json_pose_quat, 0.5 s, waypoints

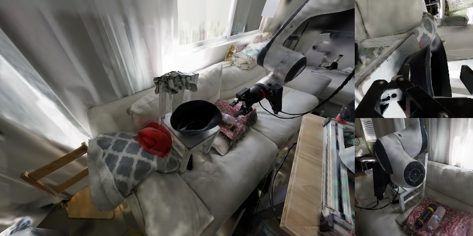R 439 9 374, 34 86 -38, 33 27 90, 69. Camera 325 511 757, 52 -52 -68, -74 -67 -6
{"arm": {"position": [0.439, 0.009, 0.374], "rotation": [0.047, 0.241, 0.795, 0.555], "gripper": 0.069}}

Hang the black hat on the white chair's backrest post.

{"arm": {"position": [0.464, 0.014, 0.373], "rotation": [0.061, 0.227, 0.780, 0.580], "gripper": 0.068}}
